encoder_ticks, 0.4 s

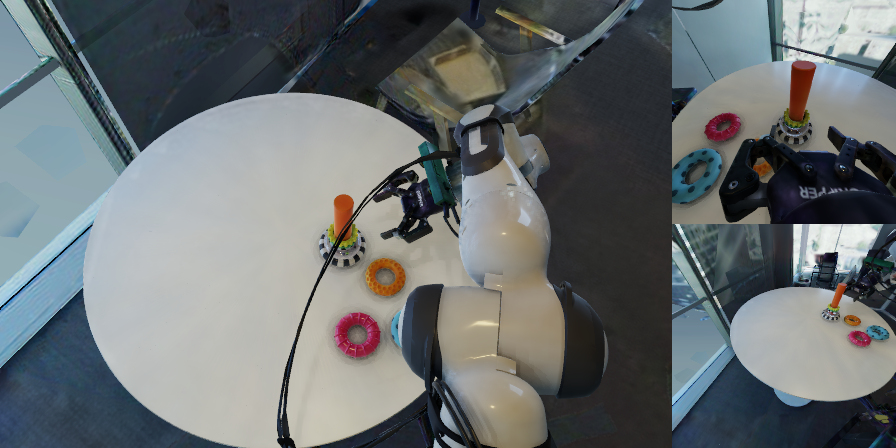R joints -20 55 -15 -73 64 87 45, 663 -134 115, 11 86 -50, 99 -13 0, 88. Camera 164 99 1013, 49 -14 -86, -27 -96 0
1824,2678,1876,1222,2775,3032,2556,88

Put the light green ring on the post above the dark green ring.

1825,2674,1875,1218,2775,3034,2556,87
